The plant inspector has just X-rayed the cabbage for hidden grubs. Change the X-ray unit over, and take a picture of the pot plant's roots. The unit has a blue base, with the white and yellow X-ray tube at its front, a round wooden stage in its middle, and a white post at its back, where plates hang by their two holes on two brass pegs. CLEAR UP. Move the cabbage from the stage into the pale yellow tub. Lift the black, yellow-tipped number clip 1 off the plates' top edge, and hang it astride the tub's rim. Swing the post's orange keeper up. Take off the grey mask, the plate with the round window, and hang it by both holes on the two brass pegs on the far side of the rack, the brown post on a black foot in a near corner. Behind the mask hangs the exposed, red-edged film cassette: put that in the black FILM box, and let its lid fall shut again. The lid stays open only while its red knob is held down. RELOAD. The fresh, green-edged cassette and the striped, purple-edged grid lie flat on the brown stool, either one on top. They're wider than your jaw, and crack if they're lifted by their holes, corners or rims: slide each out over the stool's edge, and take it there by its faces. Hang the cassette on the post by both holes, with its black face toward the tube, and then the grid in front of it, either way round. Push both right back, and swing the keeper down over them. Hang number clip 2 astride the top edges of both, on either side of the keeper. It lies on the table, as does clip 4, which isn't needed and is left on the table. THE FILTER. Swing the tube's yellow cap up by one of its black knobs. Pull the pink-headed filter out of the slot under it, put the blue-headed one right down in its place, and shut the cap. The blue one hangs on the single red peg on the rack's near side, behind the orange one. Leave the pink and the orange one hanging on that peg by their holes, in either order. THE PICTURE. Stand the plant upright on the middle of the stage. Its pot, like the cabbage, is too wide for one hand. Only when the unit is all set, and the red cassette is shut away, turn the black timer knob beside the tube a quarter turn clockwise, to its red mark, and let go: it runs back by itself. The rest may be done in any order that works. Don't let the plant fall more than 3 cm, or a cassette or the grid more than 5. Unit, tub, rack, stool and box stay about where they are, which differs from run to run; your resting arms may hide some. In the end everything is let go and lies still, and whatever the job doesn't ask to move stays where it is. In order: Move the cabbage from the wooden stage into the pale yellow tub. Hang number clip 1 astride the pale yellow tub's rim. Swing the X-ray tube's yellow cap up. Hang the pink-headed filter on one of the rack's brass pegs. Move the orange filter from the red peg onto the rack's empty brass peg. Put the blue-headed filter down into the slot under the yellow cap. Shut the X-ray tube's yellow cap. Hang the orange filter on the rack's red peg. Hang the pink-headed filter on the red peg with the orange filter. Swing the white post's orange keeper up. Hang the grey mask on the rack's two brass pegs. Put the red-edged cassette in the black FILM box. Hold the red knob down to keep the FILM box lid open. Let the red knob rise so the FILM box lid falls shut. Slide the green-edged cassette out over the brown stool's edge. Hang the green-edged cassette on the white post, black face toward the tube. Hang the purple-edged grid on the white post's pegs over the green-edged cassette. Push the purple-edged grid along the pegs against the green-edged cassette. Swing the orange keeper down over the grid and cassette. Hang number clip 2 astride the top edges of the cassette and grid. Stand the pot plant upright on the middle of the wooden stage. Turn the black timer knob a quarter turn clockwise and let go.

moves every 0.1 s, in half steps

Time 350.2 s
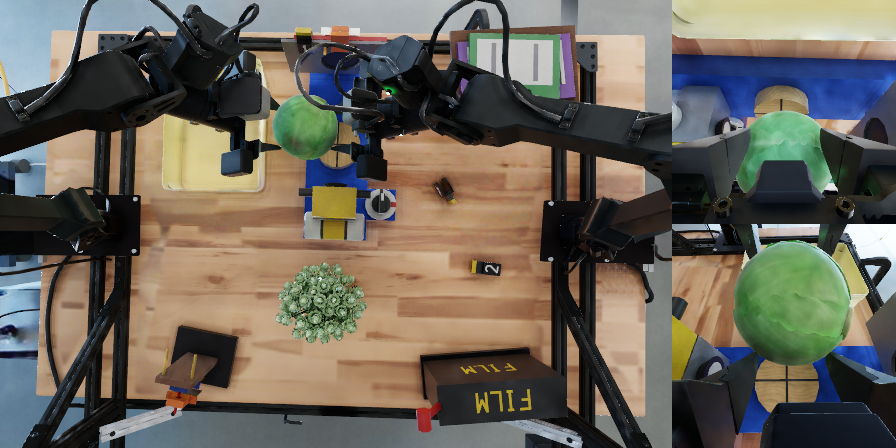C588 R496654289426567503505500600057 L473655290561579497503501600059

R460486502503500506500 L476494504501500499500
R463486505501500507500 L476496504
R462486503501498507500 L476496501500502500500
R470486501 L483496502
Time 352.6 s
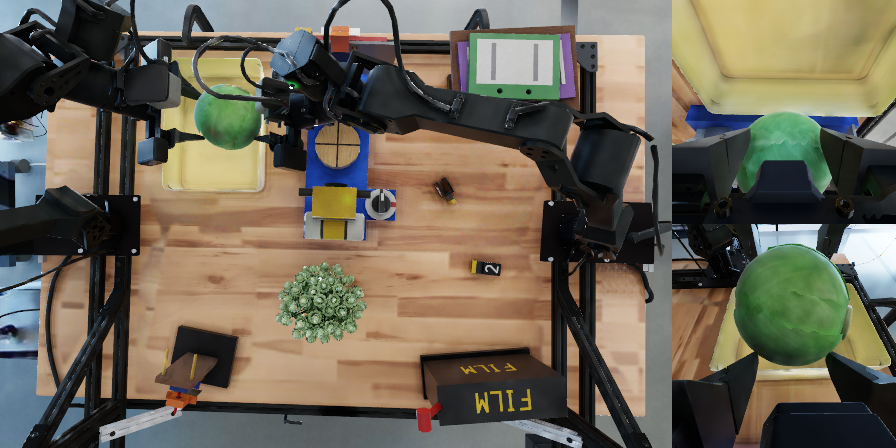C588 R464654293421562504505500600057 L441654294558581498503501600059

R465484501501498507500 L479496501
R469486499501500507500 L482496501
R472484499503500506500 L483496500500500500500
R475482499 L487494501
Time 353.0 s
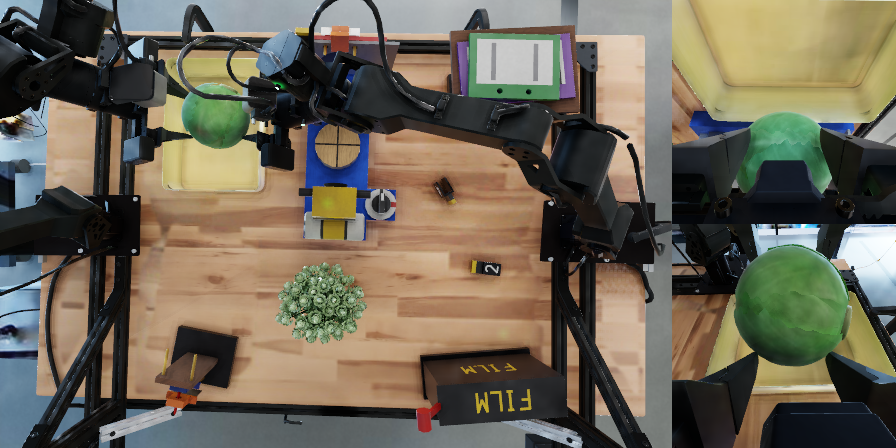C588 R459654294420561504505500600057 L436654294557582498503501600059

R476482501 L487496501
R483486500 L496496501
R483486500 L497496500
R482486498500500506500 L494496500
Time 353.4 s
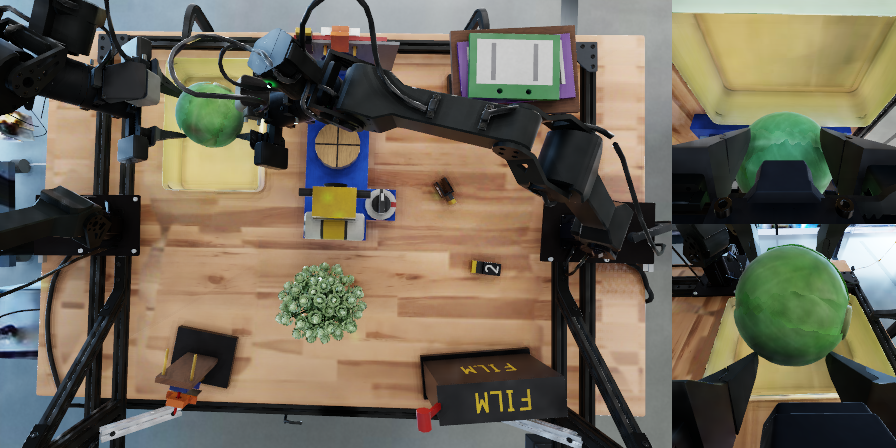C588 R457654294420560504505500600057 L434654295557582498502501600059

R480486499500500506500 L492494500
R482486501 L494496500
R483484500503498506500 L494496500
R486484500 L496496498
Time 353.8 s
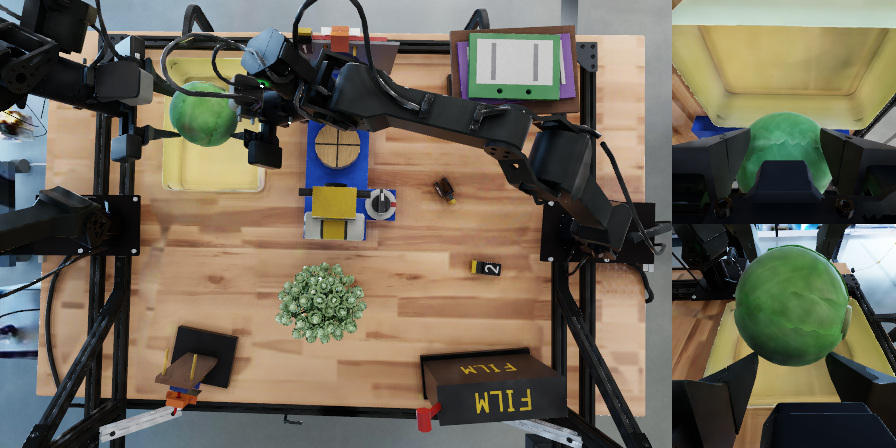C588 R455654295420560504505500600057 L431654295557582498502501600059

R486486500 L497494500
R484486498 L499496499
R484484498 L497496500
R484484498 L497496500
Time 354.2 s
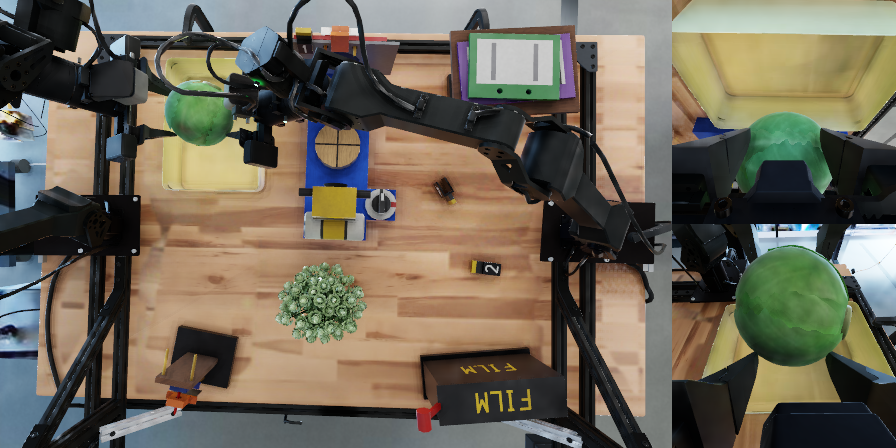C588 R453654295420560504505500600057 L430654295557582498502501600059

R487486498 L500496500
R487486498 L500496497501502499500
R487484498501500507500 L499496499
R486486500501500507500 L499496499
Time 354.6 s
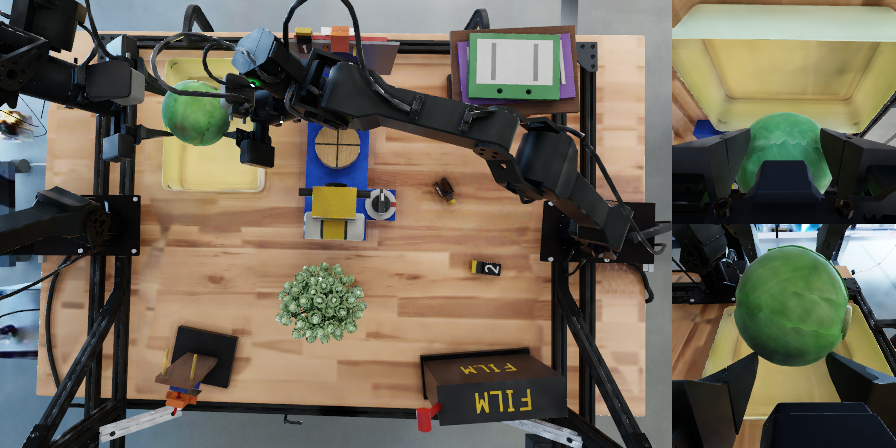C588 R451654295419559504505500600057 L428654296556583498502500600060

R487486498 L499496499
R486484500 L499496499
R489486500 L500496497
R492484497 L504494499
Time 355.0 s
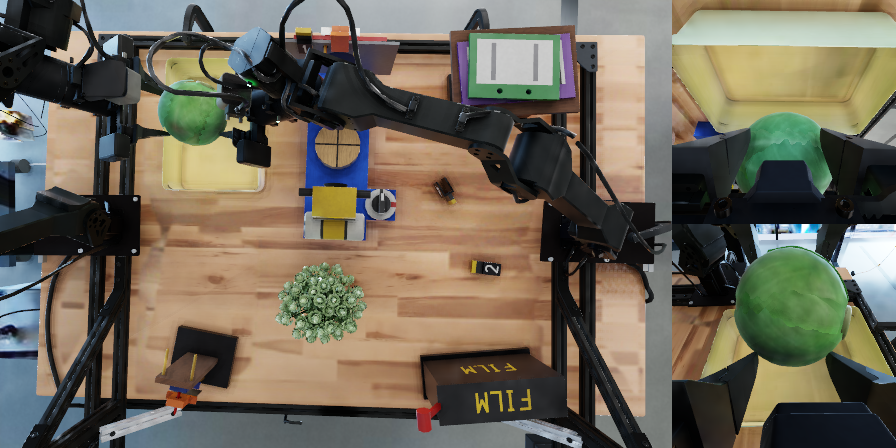C588 R450654295419559504505500600057 L427654296556583498502500600060

R494486497 L506496497
R494486500 L506496497
R494486497 L504496499
R494484497 L506494497
R493486498 L506496497
R494486497 L507496499
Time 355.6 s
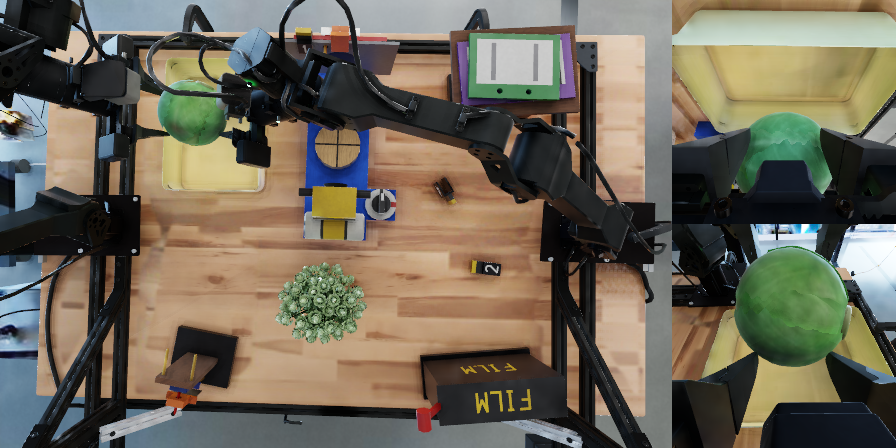C588 R450654295419559504505500600057 L427654296556583498502500600060

R494486497 L506496497
R496488498 L506496497
R493486498 L506496497
R494486500 L507496499
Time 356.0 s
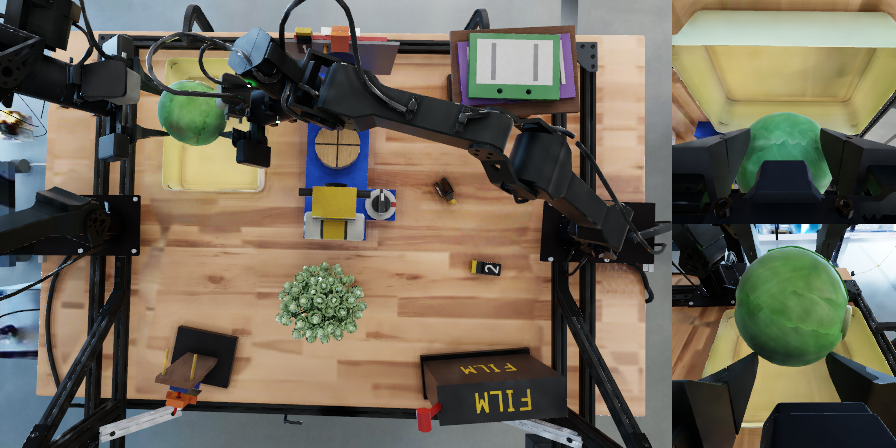C588 R450654295419559504505500600057 L427654296556583498502500600060

R496484498 L506496497
R496486498 L506496497
R494488497 L506496497
R493486498 L506496497
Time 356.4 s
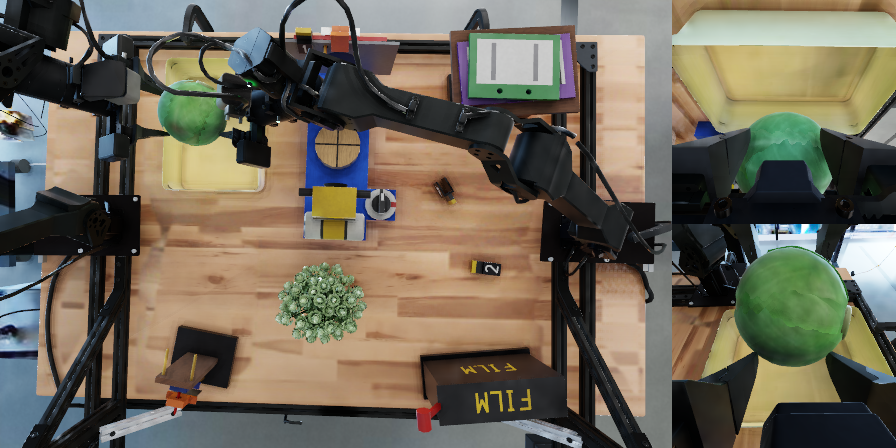C588 R450654295419559504505500600057 L427654296556583498502500600060

R493486498 L506496497
R493496498501500501500 L507506499499502499500
R493508498 L507520499
R493516498501498499500 L506528497500502500500
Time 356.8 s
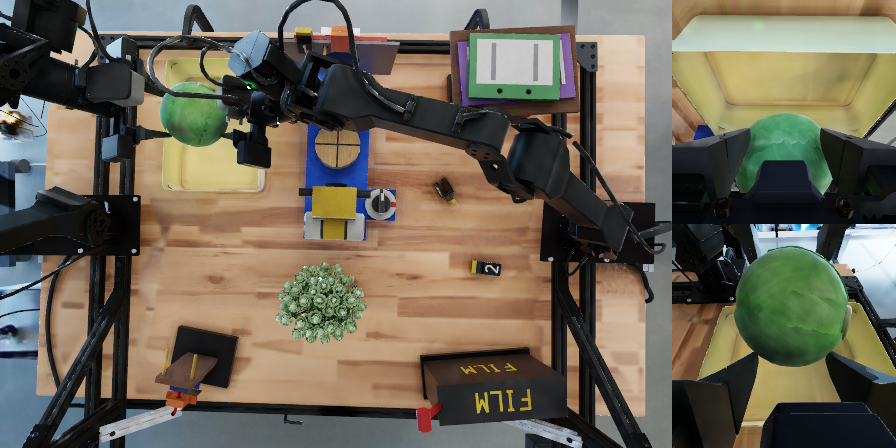C588 R450656295420560504505501600057 L427657296555583498503501600060

R494510497 L506516497
R493508498501500501500 L507516499500502500500
R493512498500500500500 L507520499
R494516497501500499500 L506526497499502501500
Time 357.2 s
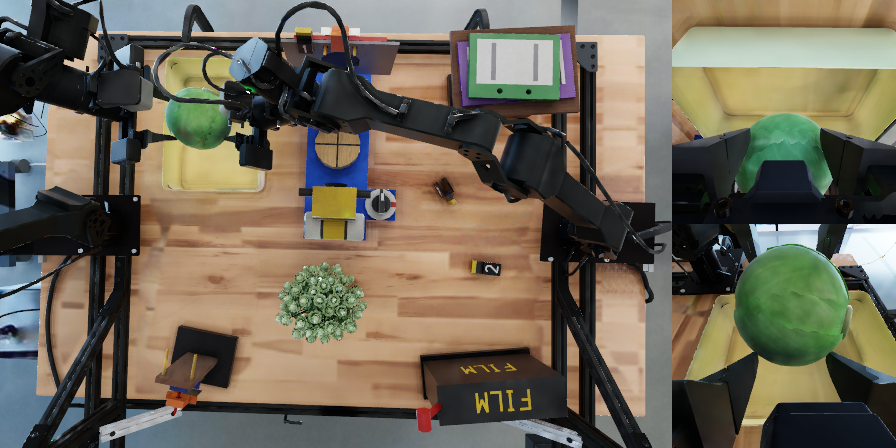C588 R450661295422562503505501600057 L427662296554584498502501600060

R494508497 L506520497
R493506498503500500500 L507518499
R493506501 L504518499
R493504498500498500500 L504516499500502500500
